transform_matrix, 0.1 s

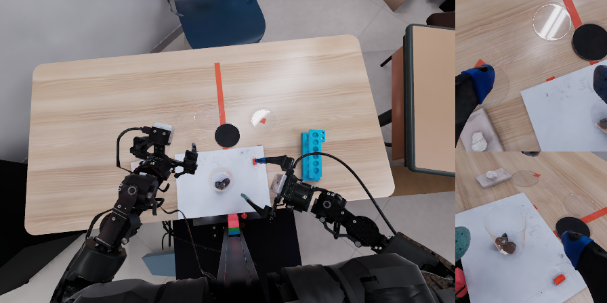R 180 -58 160, 46 83 -33, 87 -48 0, 91. L 296 134 161, 66 -26 -71, -36 -93 0, 91. Camera 142 10 752, 19 -2 -98, -10 -99 0
right matrix: 0.159 0.875 0.458 0.180 0.287 -0.485 0.826 -0.058 0.945 0.001 -0.328 0.160; gripper: 0.091
left matrix: 0.661 -0.361 0.658 0.296 -0.253 -0.933 -0.258 0.134 0.707 0.004 -0.707 0.161; gripper: 0.091

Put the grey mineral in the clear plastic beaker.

right matrix: 0.164 0.873 0.459 0.178 0.291 -0.488 0.823 -0.060 0.942 -0.002 -0.334 0.162; gripper: 0.092
left gripper: 0.092
